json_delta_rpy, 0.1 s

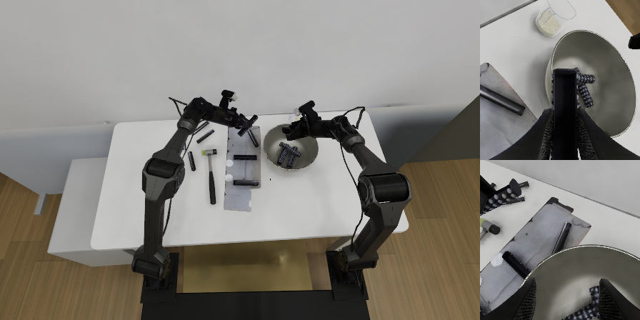R 457 -153 195, 52 56 -64, 59 -78 -20, 44. L 485 -1 188, 17 -77 -61, -66 -55 51, 20. Camera -131 38 1007, 49 -1 -87, -3 -100 -1

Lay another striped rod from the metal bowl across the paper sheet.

{"right": {"position": {"x": -3.5, "y": -4.5, "z": -18.3}, "rotation": {"roll": -4.2, "pitch": -0.6, "yaw": 3.6}, "grip": 0.46}, "left": {"position": {"x": -11.2, "y": 5.3, "z": -16.3}, "rotation": {"roll": 3.7, "pitch": -3.3, "yaw": -6.3}, "grip": 0.14}}
